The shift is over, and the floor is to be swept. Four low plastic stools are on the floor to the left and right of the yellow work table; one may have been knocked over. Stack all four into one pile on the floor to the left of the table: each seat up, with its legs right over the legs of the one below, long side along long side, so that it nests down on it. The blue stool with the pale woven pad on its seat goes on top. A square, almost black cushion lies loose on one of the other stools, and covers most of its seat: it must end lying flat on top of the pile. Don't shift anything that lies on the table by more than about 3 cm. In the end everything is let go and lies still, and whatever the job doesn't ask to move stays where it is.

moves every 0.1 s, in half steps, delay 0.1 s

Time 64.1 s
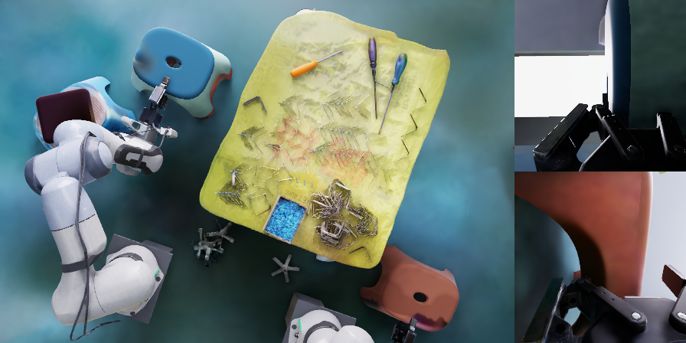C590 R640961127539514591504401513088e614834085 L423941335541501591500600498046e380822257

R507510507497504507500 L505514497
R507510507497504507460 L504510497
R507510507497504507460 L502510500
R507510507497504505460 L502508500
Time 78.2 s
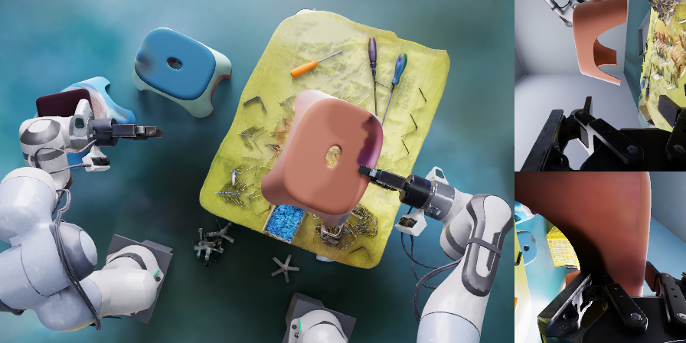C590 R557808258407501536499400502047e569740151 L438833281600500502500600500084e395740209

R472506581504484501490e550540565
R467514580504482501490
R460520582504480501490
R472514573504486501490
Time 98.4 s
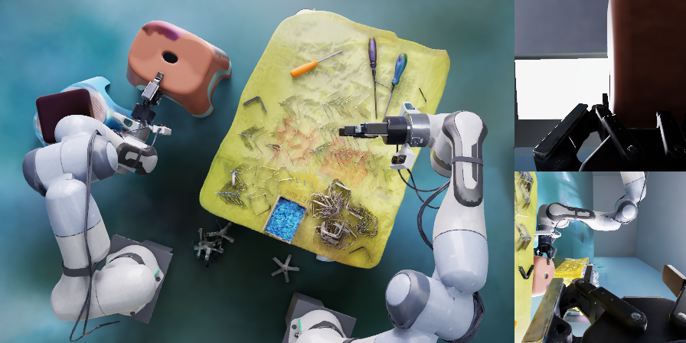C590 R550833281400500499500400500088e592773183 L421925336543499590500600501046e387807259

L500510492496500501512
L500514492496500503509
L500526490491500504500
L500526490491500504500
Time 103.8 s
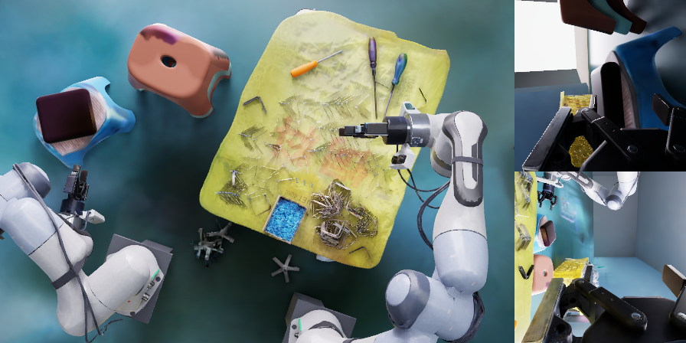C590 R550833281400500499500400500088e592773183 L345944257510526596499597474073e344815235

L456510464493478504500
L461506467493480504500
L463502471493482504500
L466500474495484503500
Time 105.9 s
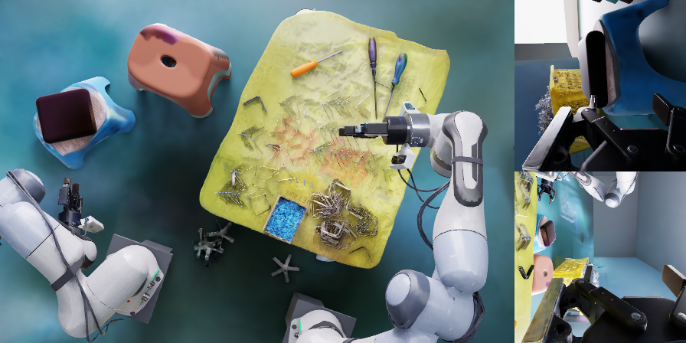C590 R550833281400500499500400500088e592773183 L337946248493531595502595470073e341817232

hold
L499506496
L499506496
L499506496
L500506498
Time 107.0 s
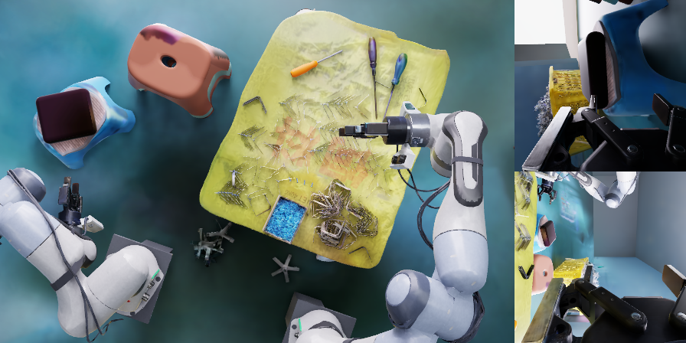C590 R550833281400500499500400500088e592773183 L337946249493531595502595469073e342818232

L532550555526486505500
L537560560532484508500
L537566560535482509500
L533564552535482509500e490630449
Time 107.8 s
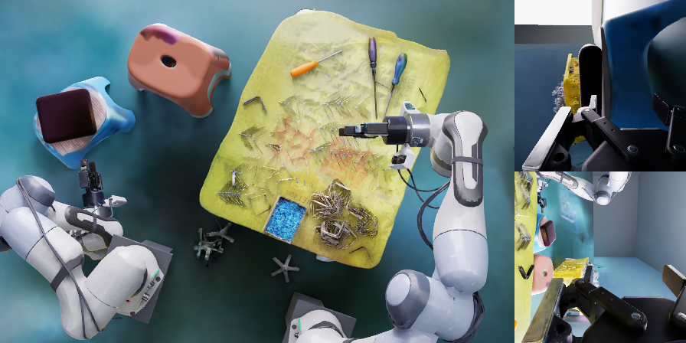C590 R550833281400500499500400500088e592773183 L346959268479509597504600492073e341837227

L482508573506498507500
L485506564503498505500
L487504558
L490502553
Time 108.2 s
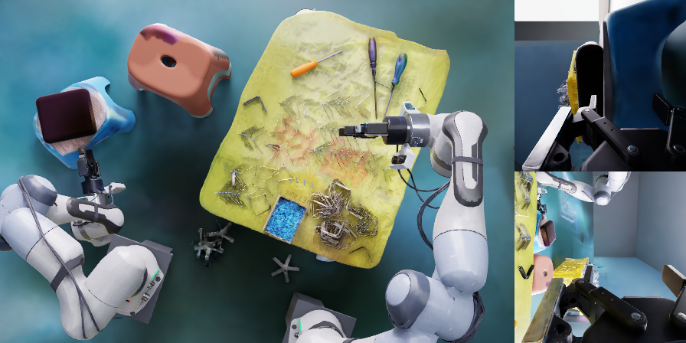C590 R550833281400500499500400500088e592773183 L343960277478506597503600494073e342839227

L493502546
L494500542
L497500533
L497500525
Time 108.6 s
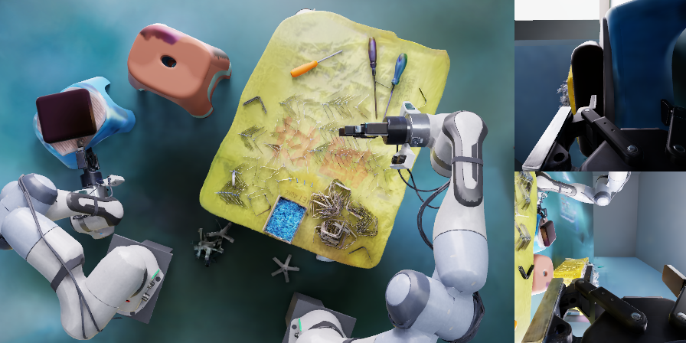C590 R550833281400500499500400500088e592773183 L342960284477506597502600495073e342839228

L498500519
L499500515
L500500512500502500460
L500500510500502500460
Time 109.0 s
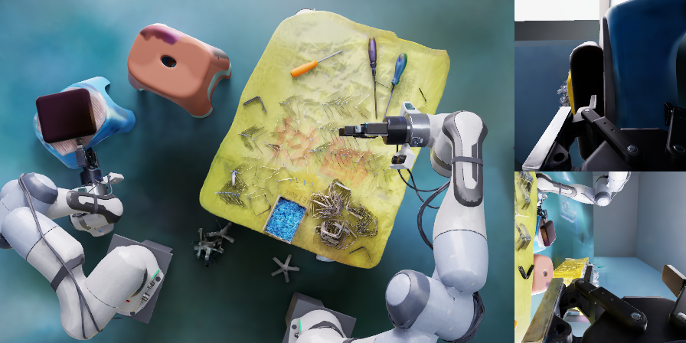C590 R550833281400500499500400500088e592773183 L342960285477506597501600495073e342838228

L500498510500502500460
L500498510500502500460
L502496508500500500460
L501498506500500500460
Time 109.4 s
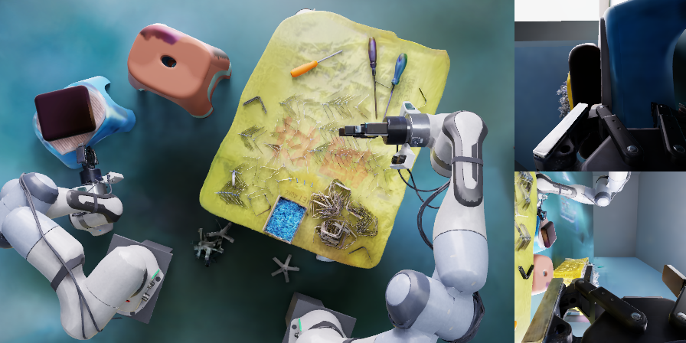C590 R550833281400500499500400500088e592773183 L341961286478506597502600494046e343838228

L500498502500500500460
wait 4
L500472500
L500446500
L502404500505500503490
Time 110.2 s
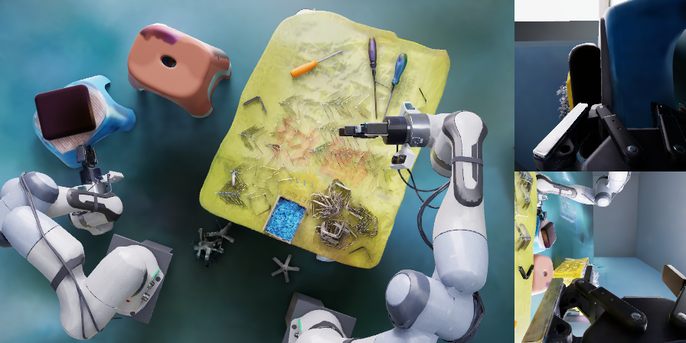C590 R550833281400500499500400500088e592773183 L341960286478506597502600494046e343837229

L502366500511500504490
L508334500513502503490e473372495
L515316501513504505490e478354492
L518350498511504506490
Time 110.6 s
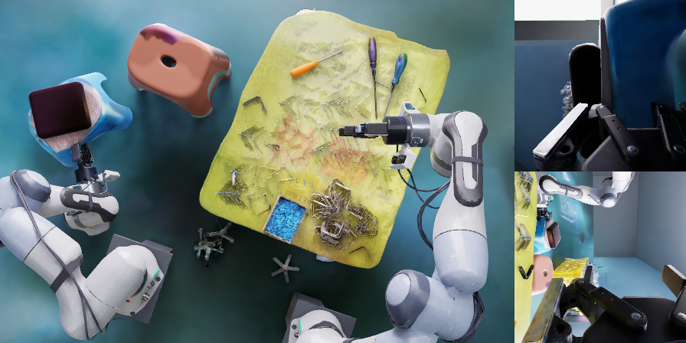C590 R550833281400500499500400500088e592773183 L341946288478505597502600495046e341825230

L513390495509502506490
L511430492509502506490
L510456490509502506490
L509468492509502506490
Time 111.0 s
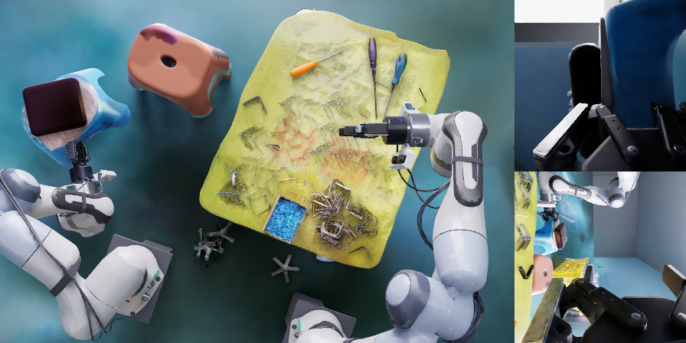C590 R550833281400500499500400500088e592773183 L342936288479505598503600495046e340815231

L505470493509502506490
L499472494509500504490
L495478495507498503490
L495488497
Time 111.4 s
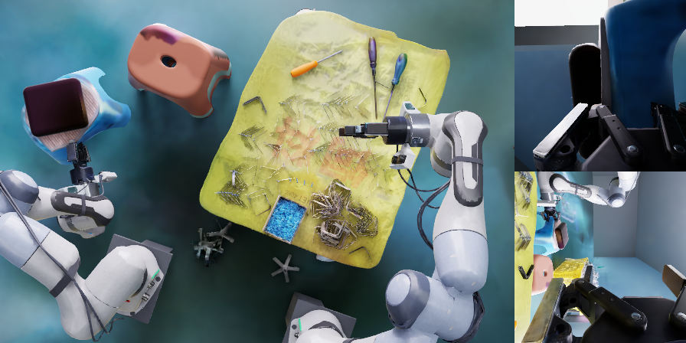C590 R550833281400500499500400500088e592773183 L343933287480502598500600498046e340814230

L500494500
L503498504
L505498505
L503500504
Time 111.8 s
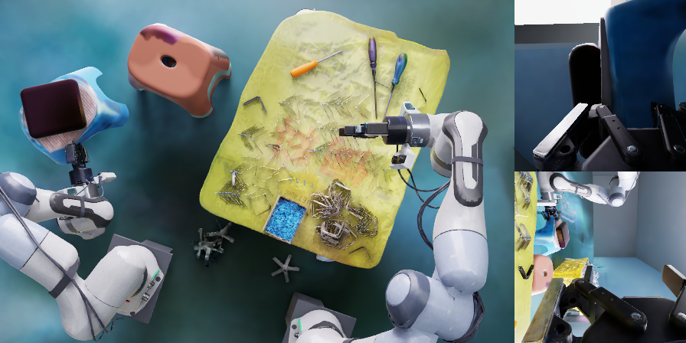C590 R550833281400500499500400500088e592773183 L343932287479500598500600500046e339814229

hold
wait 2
L507456505500504500490
L512412508
L519372512500508500490
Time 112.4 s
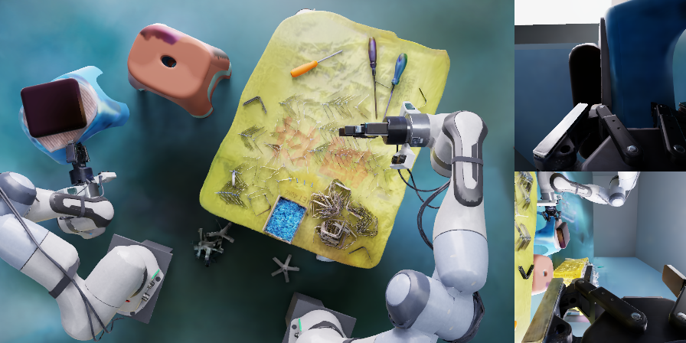C590 R550833281400500499500400500088e592773183 L343930287479500598500600500046e339812228

L523346514498510500490
L529336514498512500490
L534340516496514499490
L546350523493518497490
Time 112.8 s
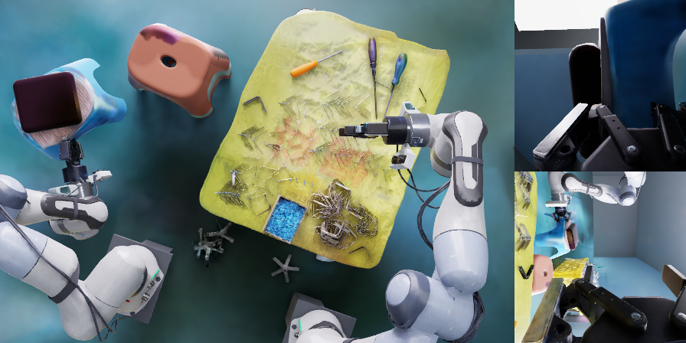C590 R550833281400500499500400500088e592773183 L346910289483498598499600502046e342794227

L555358530493522497490
L572370540495528495490
L582380551497534495490
L585406554497536495490
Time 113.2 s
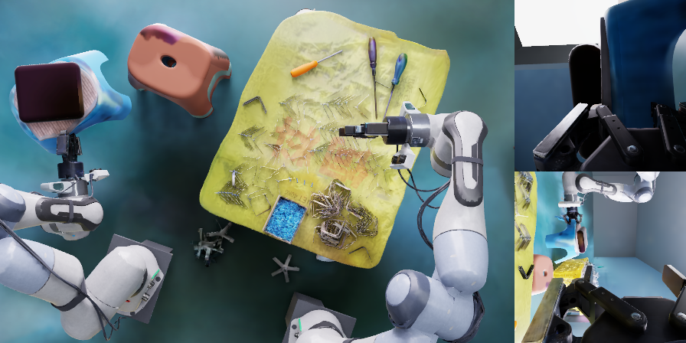C590 R550833281400500499500400500088e592773183 L355890293494499600498600501046e352772223

L579430555497534496490
L573448557497532496490
L571464557497532496490
L570474561497534495490
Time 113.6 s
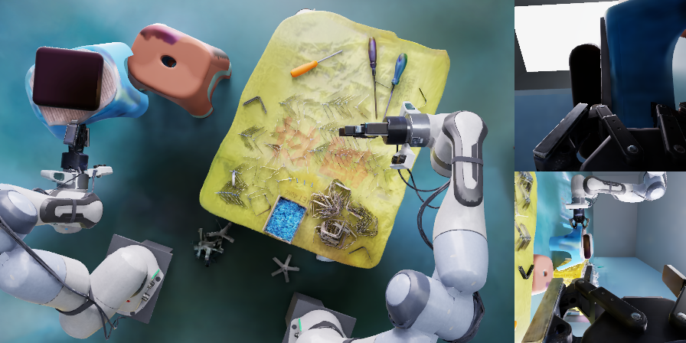C590 R550833281400500499500400500088e592773183 L371878301514500599498600500046e362760221

L569480566499534494490
L566484572499534496490
L567488576499534496490
L567492578497534496490
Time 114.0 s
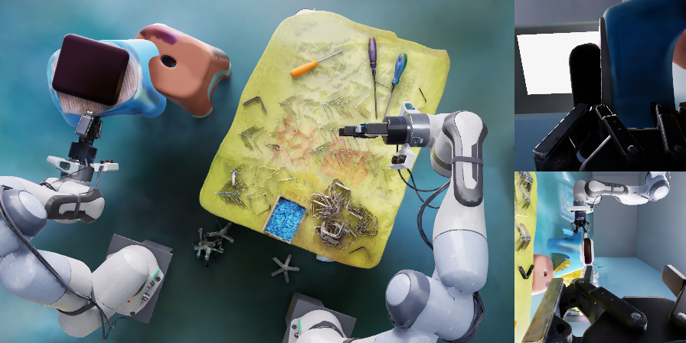C590 R550833281400500499500400500088e592773183 L382876305529500596498600501046e367758223

L569494580497534495490
L569496580497534495490
L570496582497536495490
L542500567499524494490
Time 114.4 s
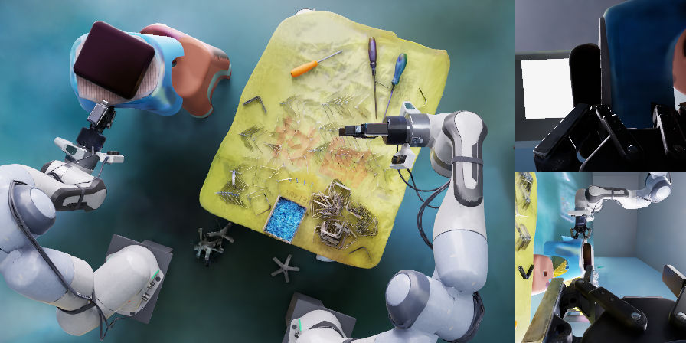C590 R550833281400500499500400500088e592773183 L397874313548501588498600501046e371758226

L543504569499524494490
L549508572497526495490
L556510574497528495490
L543512571497522495490
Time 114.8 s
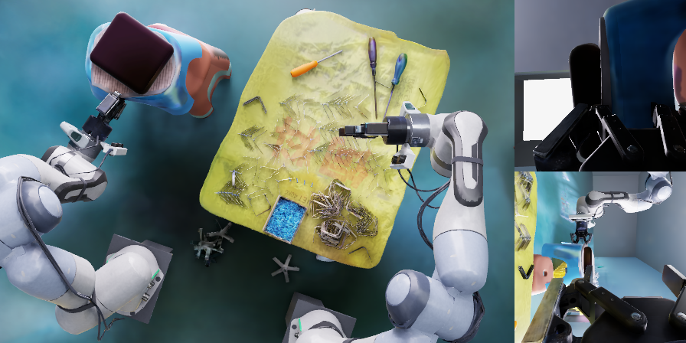C590 R550833281400500499500400500088e592773183 L405873318558501581497600501046e373758228

L538510568497518495490
L531512563497516495490
L527510560497516495490
L522510557496514493490
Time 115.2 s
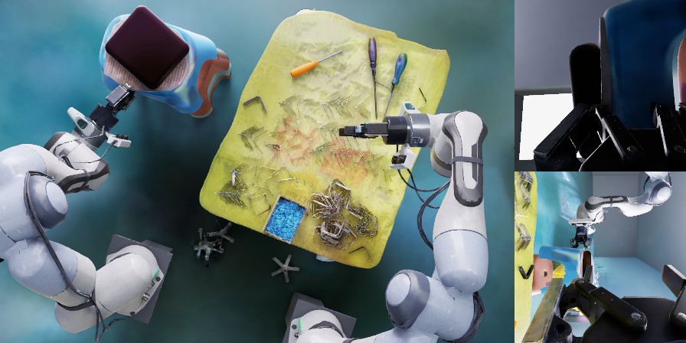C590 R550833281400500499500400500088e592773183 L413873322567501575497600502046e375760231

L517510556494510493490
L513510553495508495490e508526531
L512510551495506495490
L510508549497506495490
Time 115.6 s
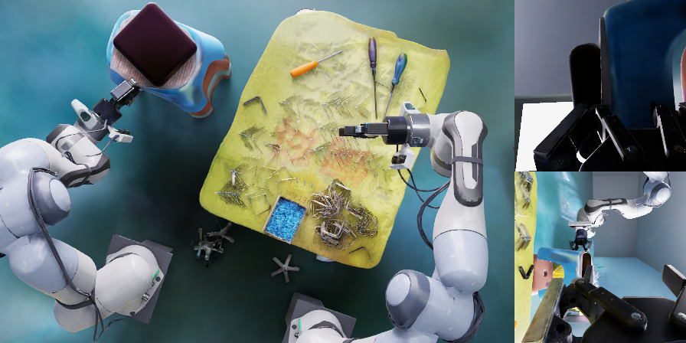C590 R550833281400500499500400500088e592773183 L417873325571501571498600502046e376762233

L508510547495508495490
L505510546495506495490
L499512543495504495490
L494512540495502495490
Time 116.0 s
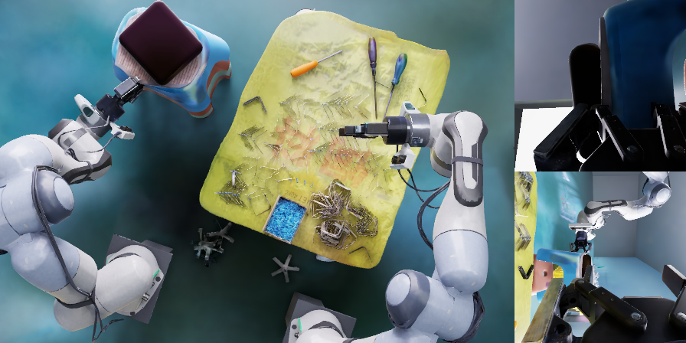C590 R550833281400500499500400500088e592773183 L420873326573501568498600502046e377762235

L492512538495500495490
L489510537495500495490
L489510537495500495490
L489510537497500495490
